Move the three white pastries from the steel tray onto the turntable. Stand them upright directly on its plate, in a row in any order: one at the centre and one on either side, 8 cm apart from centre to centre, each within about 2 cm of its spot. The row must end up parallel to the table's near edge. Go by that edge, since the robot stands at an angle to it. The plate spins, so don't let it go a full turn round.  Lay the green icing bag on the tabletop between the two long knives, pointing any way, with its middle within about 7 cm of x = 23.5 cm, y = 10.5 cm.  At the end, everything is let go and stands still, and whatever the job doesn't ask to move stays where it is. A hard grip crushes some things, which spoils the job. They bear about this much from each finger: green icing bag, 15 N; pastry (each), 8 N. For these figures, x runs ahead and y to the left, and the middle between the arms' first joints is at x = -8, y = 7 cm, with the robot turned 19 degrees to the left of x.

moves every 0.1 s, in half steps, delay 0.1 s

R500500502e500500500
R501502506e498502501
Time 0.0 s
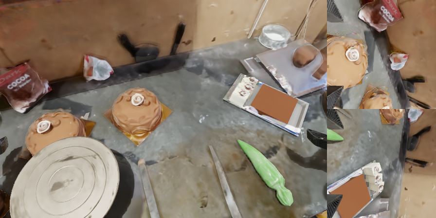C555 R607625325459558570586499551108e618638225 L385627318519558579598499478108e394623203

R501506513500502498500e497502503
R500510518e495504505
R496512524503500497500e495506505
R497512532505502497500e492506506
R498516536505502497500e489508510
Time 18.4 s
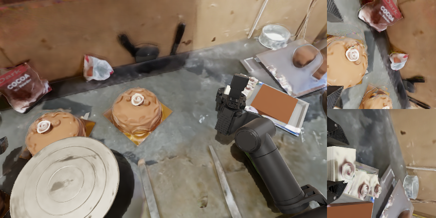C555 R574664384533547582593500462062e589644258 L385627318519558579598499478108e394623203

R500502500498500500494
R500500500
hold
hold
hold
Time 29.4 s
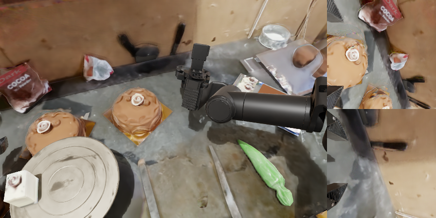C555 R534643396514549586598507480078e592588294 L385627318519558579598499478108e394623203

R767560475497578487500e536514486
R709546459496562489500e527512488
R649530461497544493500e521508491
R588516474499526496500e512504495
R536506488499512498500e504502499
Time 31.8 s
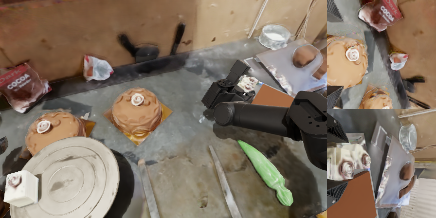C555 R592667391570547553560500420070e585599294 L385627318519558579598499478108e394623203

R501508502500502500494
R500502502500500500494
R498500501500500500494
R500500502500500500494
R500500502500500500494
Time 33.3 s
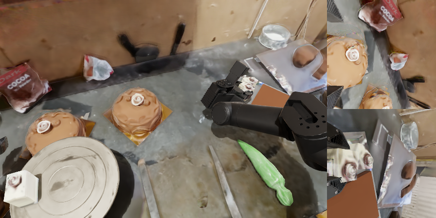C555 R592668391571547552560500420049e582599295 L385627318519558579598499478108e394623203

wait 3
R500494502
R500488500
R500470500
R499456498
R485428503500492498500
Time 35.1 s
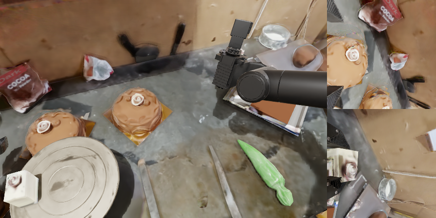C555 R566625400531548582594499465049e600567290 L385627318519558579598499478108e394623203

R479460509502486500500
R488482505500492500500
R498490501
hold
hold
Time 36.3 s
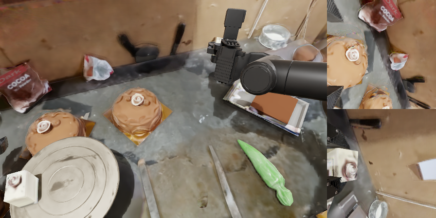C555 R547619402510546588599500489049e600565289 L385627318519558579598499478108e394623203

R288504458503434503500e472512516
R266506430502426500500e467516517
R253506398502420500500e463520518
R254506366501416502500e463522518
R264508333500412502500e461522517
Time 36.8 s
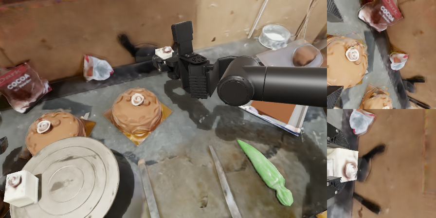C555 R495619385457543579588501547049e593568293 L385627318519558579598499478108e394623203

R286508308498412501500e459524515
R315504292498416500500e459526515
R348504283500418500500e460526513
R380502285500422500500e462526512
R414504297499430496500e465526508
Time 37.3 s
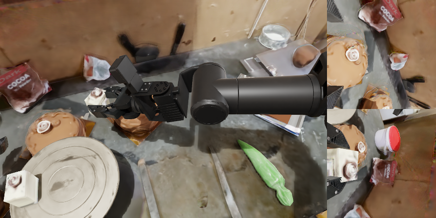C555 R447620335414543527530500595049e584574296 L385627318519558579598499478108e394623203

R439498313499438496500e465526508
R459494336500444498500e470522505
R477498363500454498500e474520504
R488500392500464498500e479518503
R494498421500474498500e483514502
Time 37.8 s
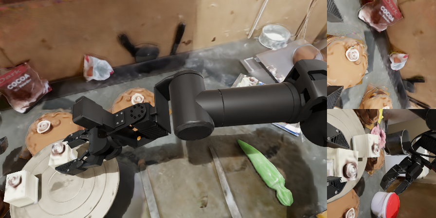C555 R436620294413547483480499598049e577579298 L385627318519558579598499478108e394623203

R496498456500484498500e489508502
R496498481500494500500e494504501
R497500495
hold
hold
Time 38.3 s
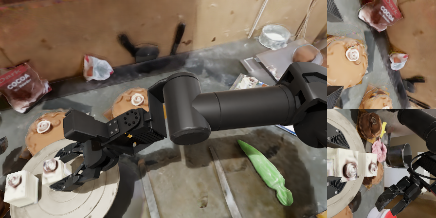C555 R435620286416548475471499596049e575580298 L385627318519558579598499478108e394623203

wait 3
R493510496
R487520495498498500500
R487522495
R492522498
R494524499
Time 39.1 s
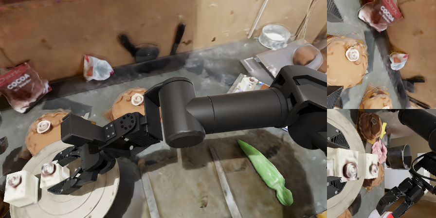C555 R433623284416547474470500595049e573582298 L385627318519558579598499478108e394623203

R498518501
R500510502
R499502504500500500528
R499500504500500500528
R500502502500500500522
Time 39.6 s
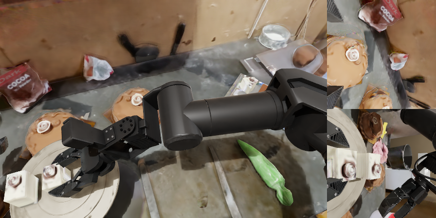C555 R432625284416547474470500596061e572583298 L385627318519558579598499478108e394623203

R501502502500500500509
hold
hold
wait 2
R514480503
R527458508
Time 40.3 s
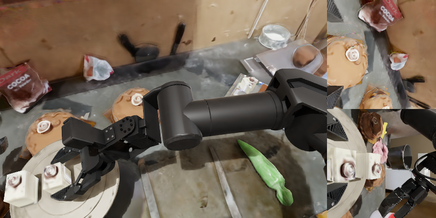C555 R433625285416547473470501595077e574582298 L385627318519558579598499478108e394623203

R541426516
R551410518
R545412535503516503500
R536424548504532501500
R534432549502538500500
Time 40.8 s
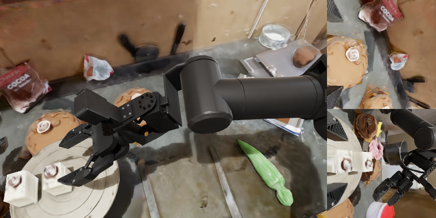C555 R444608292414547483482501598077e583574296 L385627318519558579598499478108e394623203

R534430549502538500500
R520456529502522500500
R506480508
hold
hold
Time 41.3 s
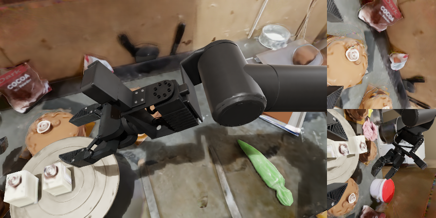C555 R448599298412547498498501600077e589569294 L385627318519558579598499478108e394623203

R500500510500504500500e500502500
R498504543497514503500e502506500
R499510592492530508500e504510501
R509524644488548509500e506516499
R532542688486562509500e508522500
R563562722484574508500e510526500
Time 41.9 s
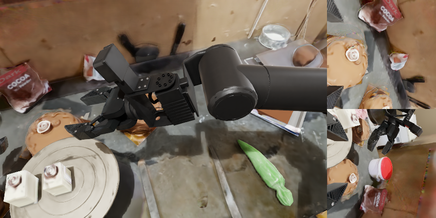C555 R449601320411542519524507597077e589572294 L385627318519558579598499478108e394623203

R609586750484588507500e511530498
R661610756485596501500e513532499
R716628744484602496500e513532497
R644584639491562496500e509520498
R672588617494564492500e509520498
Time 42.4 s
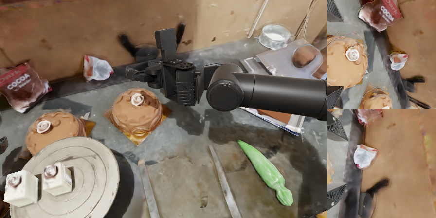C555 R487625382451546574586517547077e592579294 L385627318519558579598499478108e394623203

R749600631494588490500e511524496
R695586587492564490500e511520496
R699578555493560488500e511520496
R754572546497580487500e509520496
R697562528496558489500e509518496
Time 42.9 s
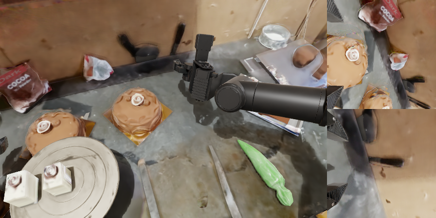C555 R535641402501550586599512491077e594583294 L385627318519558579598499478108e394623203

R675552500497550487500e509516496
R702538488499562487500e507516496
R720544472499566485500e512518495
R660528468501548488500e509514496
R589514478500526492500e505508497
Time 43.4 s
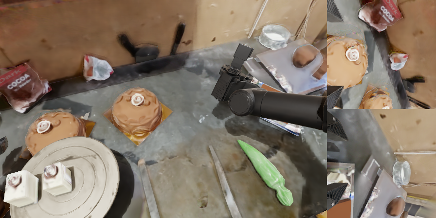C555 R588653400553548570579501439077e597587292 L385627318519558579598499478108e394623203

R535506490499510498500e502502499
R509502496
hold
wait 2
R508508502500508500500
R511520505500514500500
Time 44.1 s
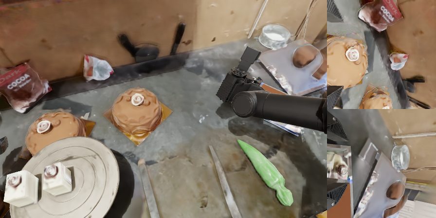C555 R593654398557548567576500435077e596589292 L385627318519558579598499478108e394623203

R507524506500512500500
R507526506500512500495
R511526507500514500495
R505524505500512500500
R505524505500510500494
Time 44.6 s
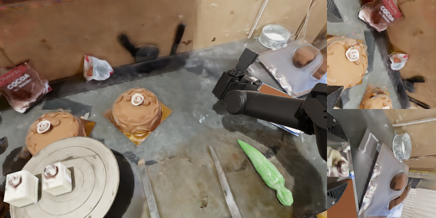C555 R597659400565547559568500426073e588594294 L385627318519558579598499478108e394623203

R507526506500508500494
R508530508500508500494
R508530508500508500494
R506530508500508500494
R503522503500506500494
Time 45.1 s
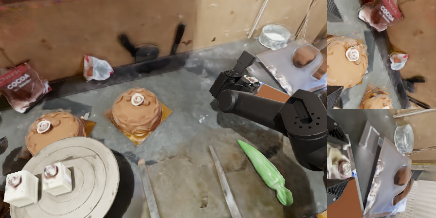C555 R599665402570547554561500421065e579601295 L385627318519558579598499478108e394623203

R500512500500502500494
R498504501500500500494
R498502501500500500494
R496502499500500502494
R496504499498498501494
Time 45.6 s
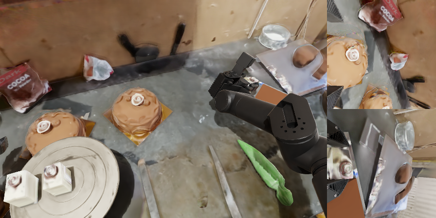C555 R600667402571547553560500420056e574604294 L385627318519558579598499478108e394623203

R500500500500500500494
R502498500500500500494
R498500500500500500494
R498500501500500500495
hold
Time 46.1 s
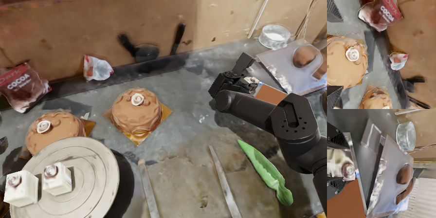C555 R600667402571547553560500420049e575603294 L385627318519558579598499478108e394623203

hold
hold
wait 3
R500494500
R500488500
R500468498
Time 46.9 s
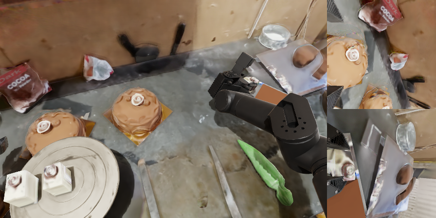C555 R599667402570548553560499420048e577601295 L385627318519558579598499478108e394623203

R500450498
R488424505502492500500
R475406509502484500500
R461400516502474500500
R449408523502466500500
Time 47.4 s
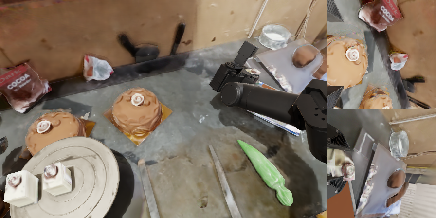C555 R595653402566548558566500425048e586591295 L385627318519558579598499478108e394623203

R445414524500462500500
R445414522500462498500
R447412523502464499500
R445414522502464500500
R452420520502466500500
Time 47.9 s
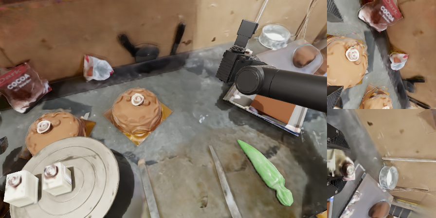C555 R580633408543548577588499452048e597577292 L385627318519558579598499478108e394623203

R459426517502470500500
R471444512502480500500
R481458510502486500500
R491480504502494500500
R501490502
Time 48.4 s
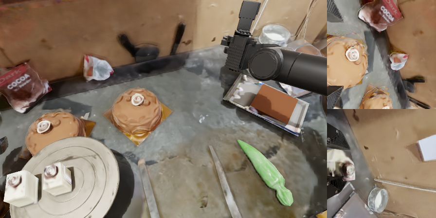C555 R571620411526548584596500471048e601569290 L385627318519558579598499478108e394623203

hold
hold
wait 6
R490500500500496500500e500500500
R459502501500486500500e500502500
R412506498500470502500e498504501
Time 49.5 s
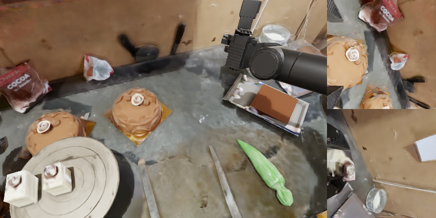C555 R568619412523547585597500474048e601569290 L385627318519558579598499478108e394623203

R369508490501456502500e495506503
R331510475501446502500e493508504
R300512453501436504500e490510506
R277510427501426504500e488512507
R268508396501420504500e488514507
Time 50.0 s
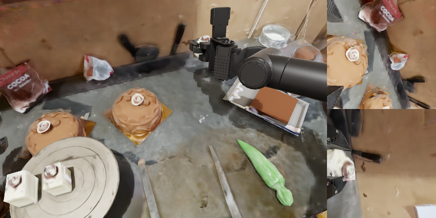C555 R531620406483545588598502518048e600571291 L385627318519558579598499478108e394623203

R267504363501416504500e488514507
R277502330499414504500e486516507
R298500304500414502500e486516507
R326498286500414502500e488518507
R358498275500416500500e488518505
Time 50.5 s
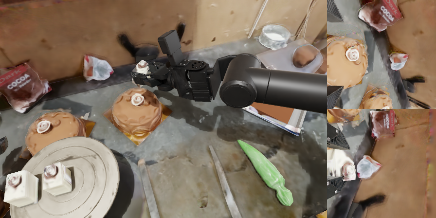C555 R476620367426543552559503581048e597574292 L385627318519558579598499478108e394623203

R392498277500422498500e488516505
R423498285501426496500e488516505
R452500302501434496500e491514504
R473500327503442497500e491514504
R488502351503450497500e493512503
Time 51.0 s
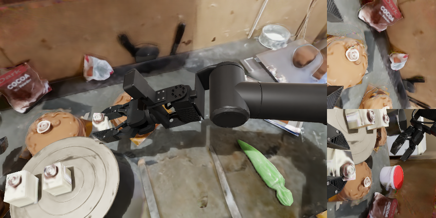C555 R454620310411545493492500600047e594578294 L385627318519558579598499478108e394623203

R499502383501460496500e493510503
R504502415501472496500e496508501
R504502450500484498500e498504501
R502500476500492498500e498502500
R500502490
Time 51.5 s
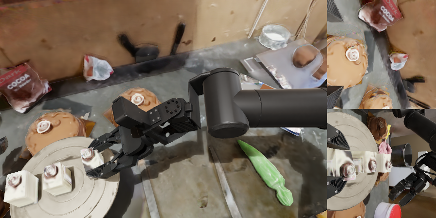C555 R454620292416547475471499596047e593580294 L385627318519558579598499478108e394623203

R499500494
R501502494
R501502494
R501502496
hold
hold
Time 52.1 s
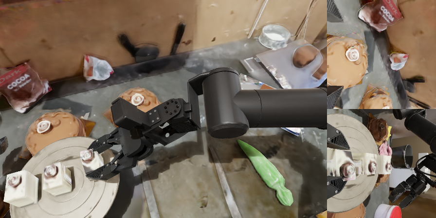C555 R454620292416548474471500596047e593580294 L385627318519558579598499478108e394623203

hold
R495510497
R489522495
R491520496
R494522499
R496522501
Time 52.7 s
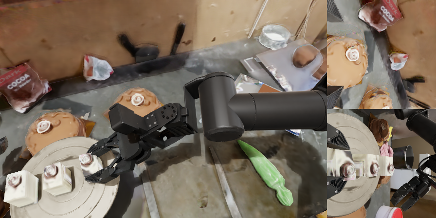C555 R452623291416548474470499595047e592582294 L385627318519558579598499478108e394623203

R498518500
R500508500
R500502502500502502533
R500502502500502502533
R502502500500500500526
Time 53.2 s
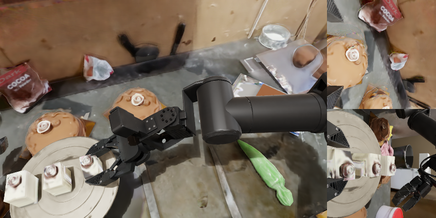C555 R452626290416547474471500596070e591583295 L385627318519558579598499478108e394623203

R501502502500500500510
hold
hold
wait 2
R513478505500500500510
R527458508500500500510
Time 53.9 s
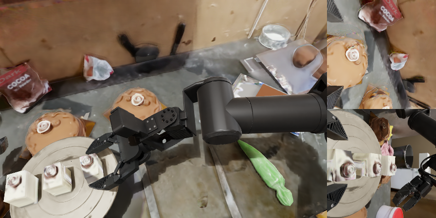C555 R453626291416547474471500596081e592583294 L385627318519558579598499478108e394623203

R543424516502500500508
R556406517
R534432514
R509472506
hold
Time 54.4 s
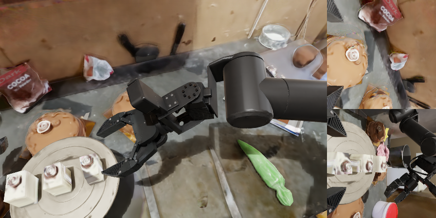C555 R462611294415547475471499596089e600576291 L385627318519558579598499478108e394623203

hold
hold
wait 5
R508502510498506500500e507502497
R528514539495518497500e525506489
R559530580490536491500e549514475
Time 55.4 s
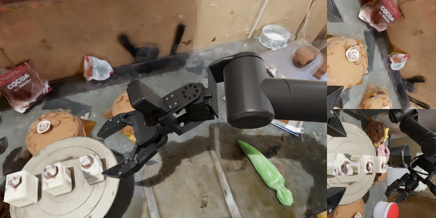C555 R463611295415548476473501596089e602576290 L385627318519558579598499478108e394623203

R595552611484554488500e569520461
R635570622481564483500e587524445
R680594618479572475500e596524426
R717608599476576470500e597520410
R746616564475574465500e597516395
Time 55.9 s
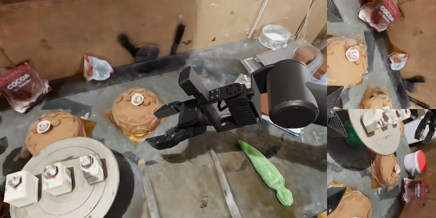C555 R501631324424563516534517593089e622580274 L385627318519558579598499478108e394623203

R766618524475572459500e587508385
R769608481473566457500e574500378
R760590444473556457500e560492378
R737570420475548457500e546484383
R703550408478540462500e533482395
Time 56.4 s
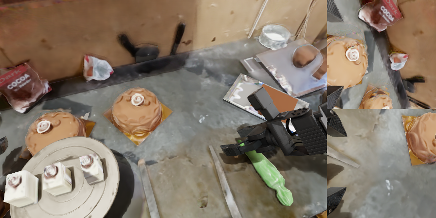C555 R560654320464588530579512560089e639580249 L385627318519558579598499478108e394623203

R663532411481530469500e521480410
R620518426485522476500e512482433
R571508453491512486500e505488460
R529502480497504493500e502494482
R509500496
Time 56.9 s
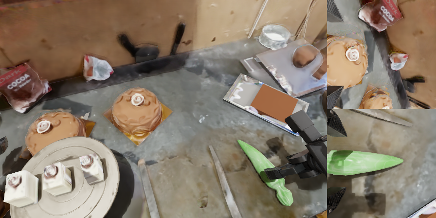C555 R591660303489597523591500542089e643577232 L385627318519558579598499478108e394623203

hold
hold
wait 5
R497512503
R492522506
R487530503
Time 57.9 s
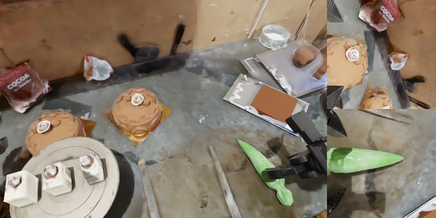C555 R592661304490597524591499542089e643577231 L385627318519558579598499478108e394623203

R487532501498502501500
R489532502
R491530502
R493528504498500500495
R493530504498500500495
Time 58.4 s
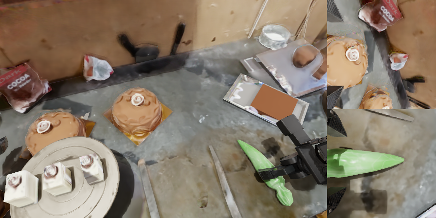C555 R590668305490597524591499541089e643578235 L385627318519558579598499478108e394623203

R495532505498500500491
R495532505498498501491
R493532504498498501491
R495528503498500500493
R496518499498500500491
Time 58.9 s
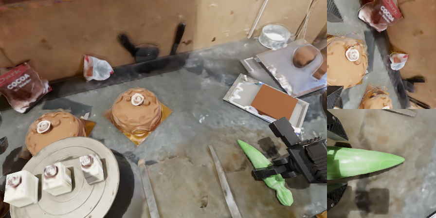C555 R588675308490597524591499541077e642580239 L385627318519558579598499478108e394623203

R498508500500500500491
R500502500500500500491
R499502498498500501491
R499502496498500501491
R499502498500500500491
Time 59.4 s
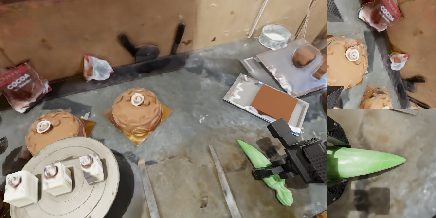C555 R588676308490597523591500541063e642581240 L385627318519558579598499478108e394623203

R500500498500500500491
R500500498500500500491
R500500500500500500491
R500500500500500500491
R500500500500500500491
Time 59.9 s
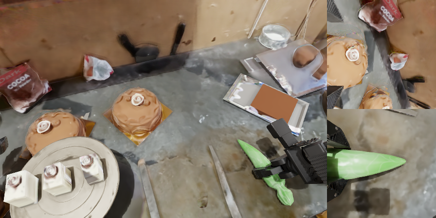C555 R588676308490597524591500541054e642581239 L385627318519558579598499478108e394623203

R502502499500500500491
R502502499500500500491
R500502500500500500495
R500502498498500500495
R500502498498500500495
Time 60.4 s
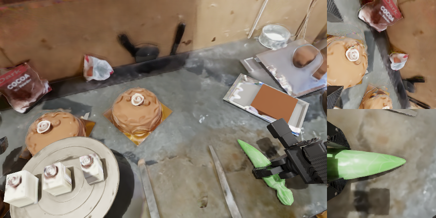C555 R588676308490597523591500541052e642580239 L385627318519558579598499478108e394623203

R502502499500500500506
R502492499
R500486498
R500464502
R498446508
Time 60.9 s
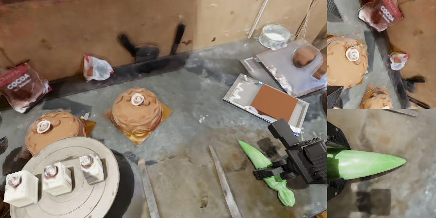C555 R588675306490597522591500542052e642580239 L385627318519558579598499478108e394623203

R500434510
R500432508
R500456510
R500482510
R501496504
